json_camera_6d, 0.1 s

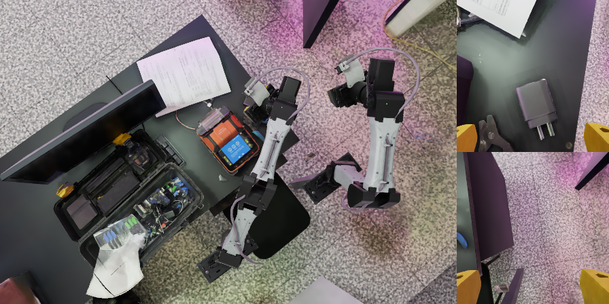R 341 -196 1185, -24 -32 92, 87 -48 6, 64. L 93 -172 1349, -41 -28 87, 66 -75 7, 71. Camera 1429, 0 -11 -99
{"right": {"position": [0.341, -0.196, 1.185], "rotation": [-0.425, -0.813, -0.399, 0.873, -0.485, 0.059], "gripper": 0.064}, "left": {"position": [0.093, -0.172, 1.349], "rotation": [-0.631, -0.602, -0.489, 0.658, -0.749, 0.073], "gripper": 0.071}}

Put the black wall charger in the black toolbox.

{"right": {"position": [0.341, -0.196, 1.185], "rotation": [-0.425, -0.813, -0.398, 0.873, -0.485, 0.059], "gripper": 0.063}, "left": {"position": [0.098, -0.178, 1.355], "rotation": [-0.649, -0.553, -0.523, 0.624, -0.780, 0.049], "gripper": 0.070}}
